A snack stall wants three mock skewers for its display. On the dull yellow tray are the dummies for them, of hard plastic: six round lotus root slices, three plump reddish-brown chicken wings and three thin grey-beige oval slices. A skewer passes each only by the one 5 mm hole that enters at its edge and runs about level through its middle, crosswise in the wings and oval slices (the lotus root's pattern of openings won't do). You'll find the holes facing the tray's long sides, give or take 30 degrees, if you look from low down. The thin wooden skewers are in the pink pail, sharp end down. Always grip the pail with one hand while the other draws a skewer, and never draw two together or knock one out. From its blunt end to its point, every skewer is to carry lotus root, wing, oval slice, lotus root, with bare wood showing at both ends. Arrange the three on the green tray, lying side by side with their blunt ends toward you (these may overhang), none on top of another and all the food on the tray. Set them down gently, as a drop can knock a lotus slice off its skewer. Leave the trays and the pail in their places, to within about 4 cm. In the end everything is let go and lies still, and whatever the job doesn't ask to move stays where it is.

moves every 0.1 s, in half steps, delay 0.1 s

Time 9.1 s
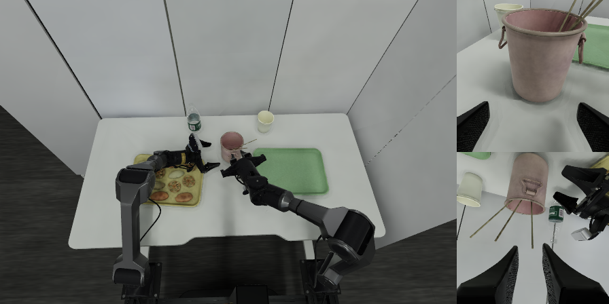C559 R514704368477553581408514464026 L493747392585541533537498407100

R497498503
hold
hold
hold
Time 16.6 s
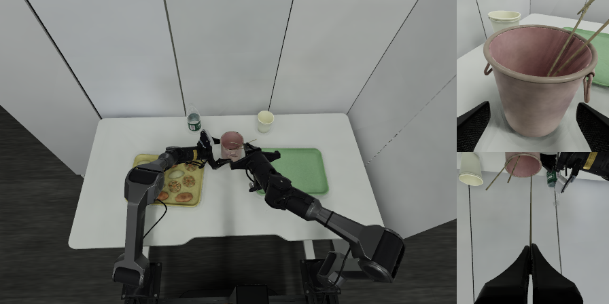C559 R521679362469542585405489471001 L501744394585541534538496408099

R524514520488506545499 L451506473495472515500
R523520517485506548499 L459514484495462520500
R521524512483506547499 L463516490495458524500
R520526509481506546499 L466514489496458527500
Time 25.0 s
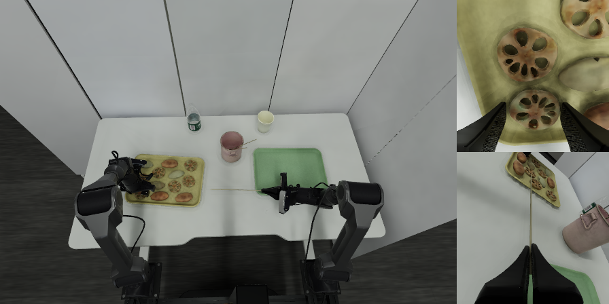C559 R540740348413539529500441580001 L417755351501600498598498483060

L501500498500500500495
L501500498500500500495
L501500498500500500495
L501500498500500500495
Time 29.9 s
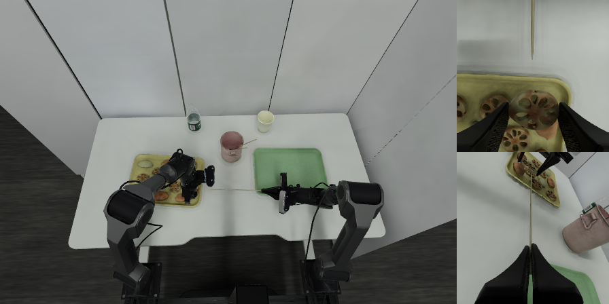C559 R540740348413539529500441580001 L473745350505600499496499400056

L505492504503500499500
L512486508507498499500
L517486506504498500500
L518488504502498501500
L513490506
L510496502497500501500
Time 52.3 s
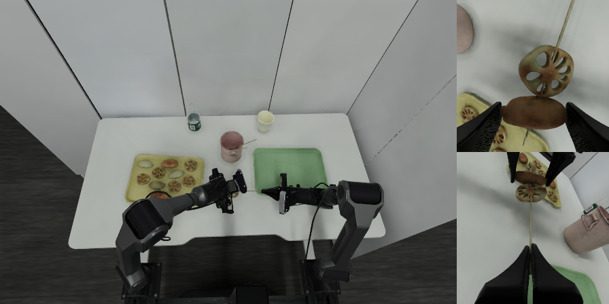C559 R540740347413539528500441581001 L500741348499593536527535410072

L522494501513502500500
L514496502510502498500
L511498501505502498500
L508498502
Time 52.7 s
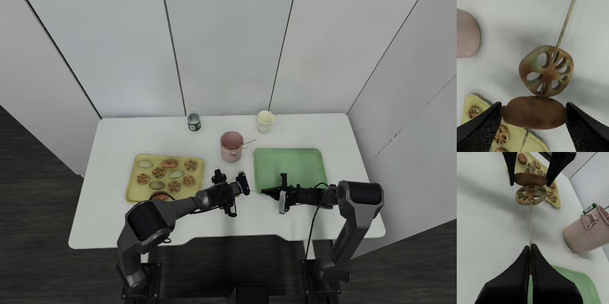C559 R540740347413539529500441581001 L501741348498591540527539412072

L508498502
L509498500
L507498499
L506498501
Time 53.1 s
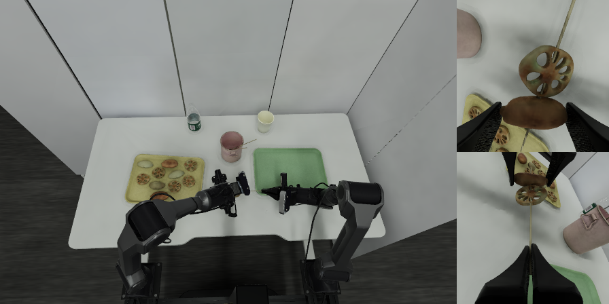C559 R540740347413539529500441581001 L502741348498591541526540412072

L506498501
hold
hold
L502498501501502498516
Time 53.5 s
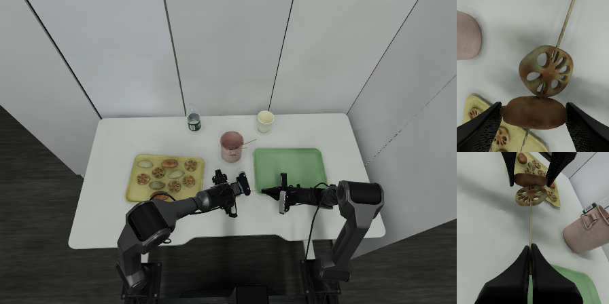C559 R540740347413539529500441581001 L502741348499591541526540412072

L502498501501502498516
L497500501500500500509
L488500501
L487500500
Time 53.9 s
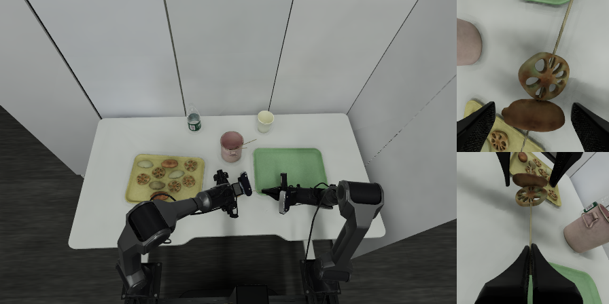C559 R540741347413540529500441581001 L504741348502591542526540412086

L487500500
L458482492489498504500
L428464485481500502500
L413456482469494501500
L413458482461490500500
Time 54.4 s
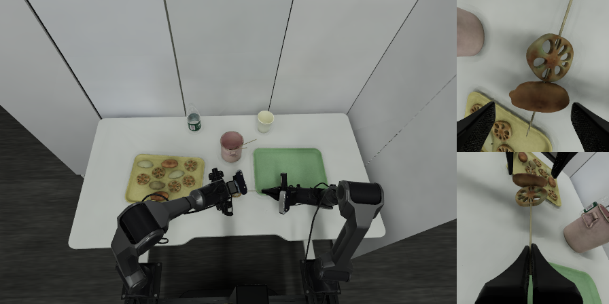C559 R540741347413540529499441581001 L495735347501594535526534410086

L445474486470492499500
L449478501479482497500
L446482517486470496500
L456484519491472496500
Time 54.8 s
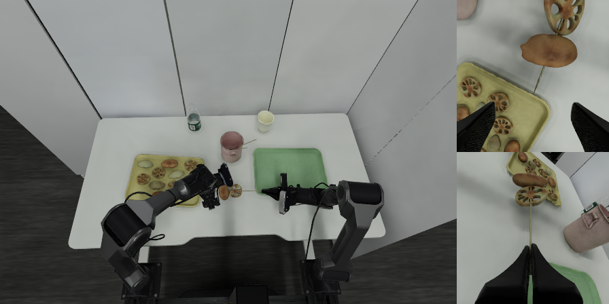C559 R540741347413540529500441581001 L484732346498598521535520409086

L451490530494470495500
L446496537494466495500
L453498536494468493500
L449502540494466495500
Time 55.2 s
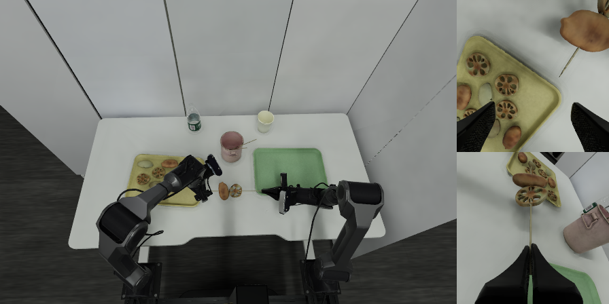C559 R540741347413540529500441581001 L474731351496598517551517416086

L445510543494464495500
L449514540494466495500
L444516545494466495500
L441518548494466495500
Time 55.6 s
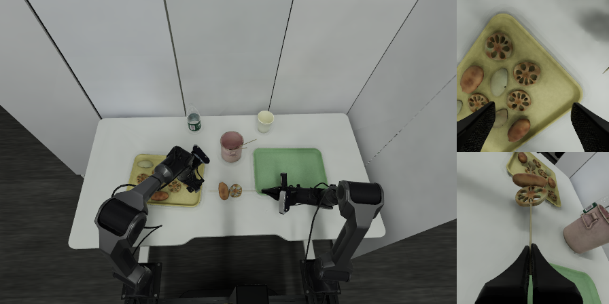C559 R540741347413540529500441581001 L465732358495599514566514426086

L443518547494466493500
L438520544494466493500
L435520545494464493500
L435520547494466493500
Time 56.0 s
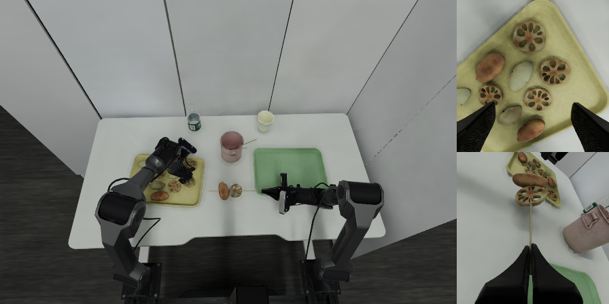C559 R540741347413540529500441581001 L454735365495599511578511439086

L433520546494466493500
L431522545494466493500
L430522543496466494500
L454516529496476494500
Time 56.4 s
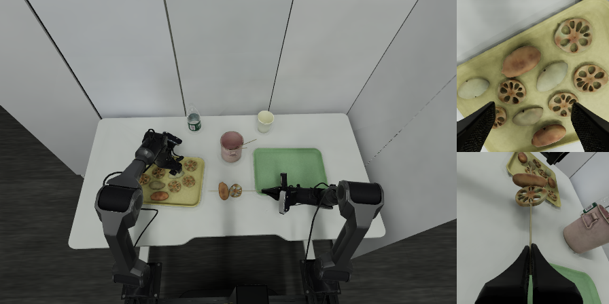C559 R540741347413540529500441581001 L442738372496600508588508454086

L452516529496476494500
L446518532496472494500
L439520538497470492500
L449518530498474495500
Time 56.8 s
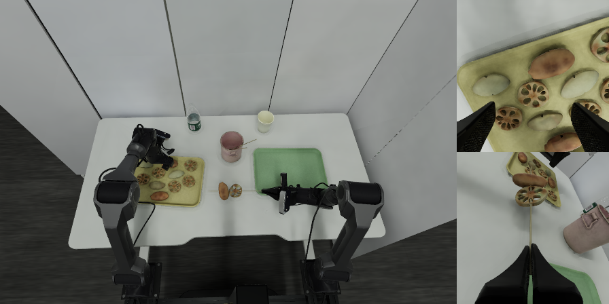C559 R540741347413540529500441581001 L432740377497600506594505466086

L457516527498478495500
L463514523498482495500
L468512523498482495500
L472512518498484495500
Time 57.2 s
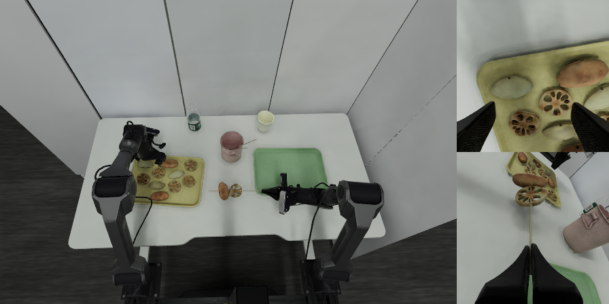C559 R540741347413540529500441581001 L425742381498600505597504476086

L477510516498486495500
L483510514498490495500
L485508513497490497500
L486508511497490497500
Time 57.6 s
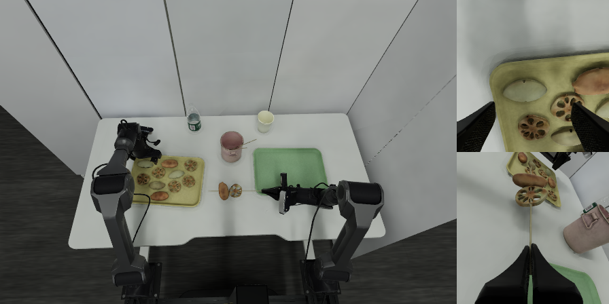C559 R540741347413540529500441581001 L421744382498600505598502482086

L487508509497490497500
L486508511500492496500
L491506509500494496500
L497506507
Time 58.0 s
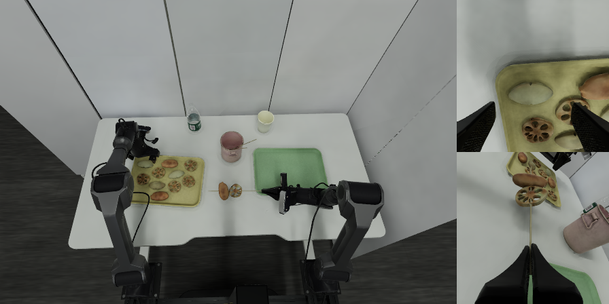C559 R540741347413540529500441581001 L418744384499600504599502485086

L502504505
L503504503
L503504503
L503504503
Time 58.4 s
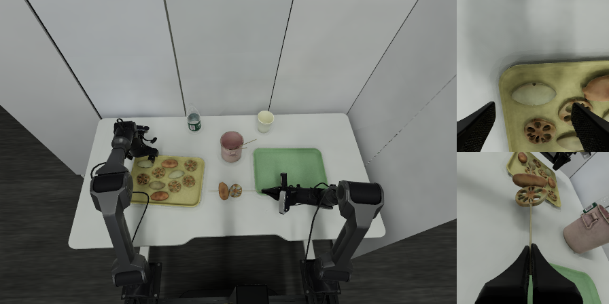C559 R540741347413540529500441581001 L418744384499600504599501486086

L503504503
hold
hold
hold
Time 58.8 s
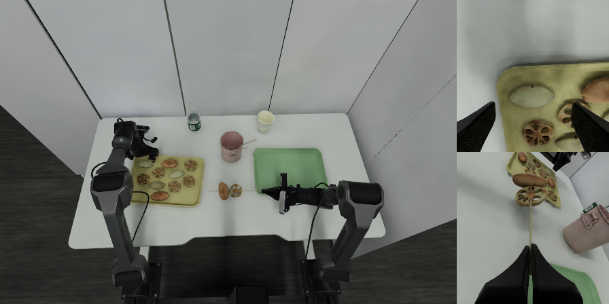C559 R540741347413540529500441581001 L419745384500600504599500487086

hold
L499516497494492499495
L498530495489488499495
L497536492487484499495
L498534495492490498495
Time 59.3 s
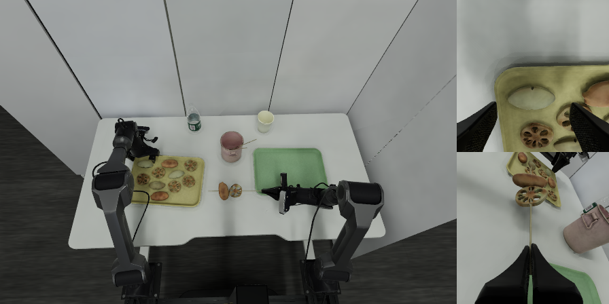C559 R540741347413540529500441581001 L419749384501600500600499491081

L497526497496494500500
L498518499
L499514502
L497514501
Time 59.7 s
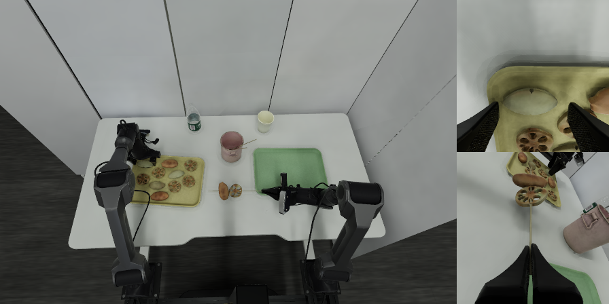C559 R540741347413540529500441581001 L419752383501600497600499493078

L497516501
L499516502
L498518499
L499520497
